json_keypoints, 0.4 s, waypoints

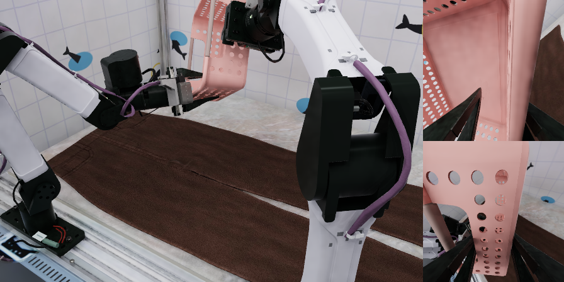R 321 25 375, 49 73 -49, 71 -65 -27, 50. L 336 95 253, 66 -75 10, -29 -37 -89, 44. Camera -336 -360 613, 71 48 -52, 56 -83 0
{"right": {"points": [262.8, -61.8, 433.9, 296.1, 48.3, 385.0, 345.8, 2.4, 366.0]}, "left": {"points": [257.7, 184.9, 241.5, 327.2, 83.3, 224.7, 345.6, 106.8, 281.5]}}

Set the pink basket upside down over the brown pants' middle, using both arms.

{"right": {"points": [254.1, -65.6, 438.7, 303.0, 30.7, 384.6, 323.0, 12.4, 377.4]}, "left": {"points": [246.9, 186.3, 217.0, 310.3, 79.0, 181.2, 342.0, 114.0, 267.5]}}
